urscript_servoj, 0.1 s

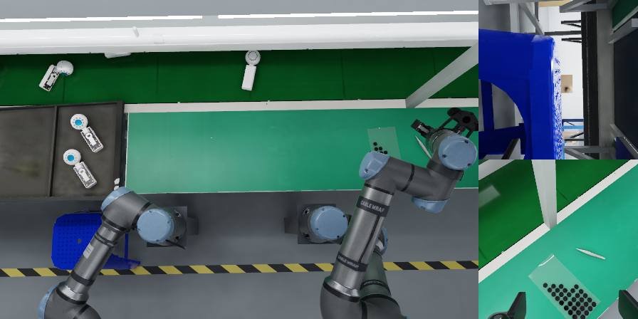R joints -110 -54 -112 -77 81 16, 257 -589 411, 36 -30 -88, -63 -77 1, 88. L joints 58 -184 -46 -126 54 89, -240 800 -284, 100 7 -5, 5 -2 100, 88. Camera -17 6 1494, 19 0 -98, -2 -100 0
servoj([-1.9252, -0.9479, -1.9498, -1.3507, 1.4127, 0.2836]) # right
rq_move(0) # right
servoj([1.0121, -3.2154, -0.8025, -2.1988, 0.9450, 1.5492]) # left
rq_move(0) # left

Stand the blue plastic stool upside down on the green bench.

servoj([1.0481, -3.2958, -0.7703, -2.2170, 0.9272, 1.5642]) # left
